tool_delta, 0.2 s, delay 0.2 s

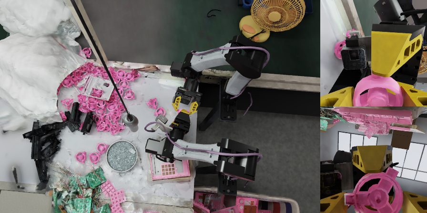R 97 950 251, -30 14 -94, 95 16 -28, 51. L 92 953 236, 26 24 93, 22 -96 18, 44. Camera 1088, 0 96 27, 100 0 0

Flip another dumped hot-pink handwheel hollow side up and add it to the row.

R500500500500500500492 L498504500497501499519
